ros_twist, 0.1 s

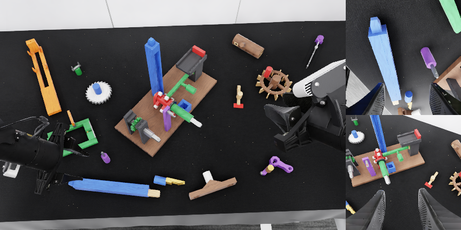R 227 -178 295, 67 40 -62, 50 -87 -2, 34. L 208 210 96, 4 -46 -89, 96 -23 16, 47. Camera 2 -3 704, 47 0 -88, -4 -100 -2

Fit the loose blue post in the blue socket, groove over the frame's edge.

right_twist: {linear: {x: 0.000, y: 0.000, z: 0.000}, angular: {x: 0.00, y: 0.00, z: 0.00}}
right_gripper: {position: 0.034}
left_twist: {linear: {x: -0.013, y: 0.033, z: -0.023}, angular: {x: -0.03, y: 0.09, z: 0.06}}
left_gripper: {position: 0.047}
